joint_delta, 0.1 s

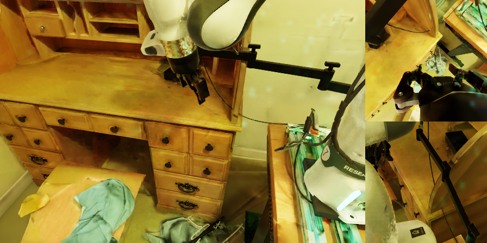R joints -2 -7 -7 -148 -29 133 -31, 394 -133 179, -14 -35 -93, -71 68 -15, 84. Camera 282 418 509, 20 -77 -61, -97 -25 0

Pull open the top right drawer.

R501553509482404547527500
